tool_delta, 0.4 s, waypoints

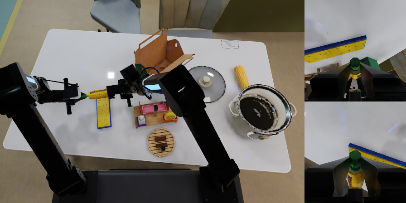R -158 820 420, -54 79 27, 16 41 -90, 19. L -342 818 386, 66 68 32, -16 -29 94, 19. Camera 912, 0 92 40, 100 0 0

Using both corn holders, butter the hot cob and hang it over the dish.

R506528418503499500481 L422464489503499497481
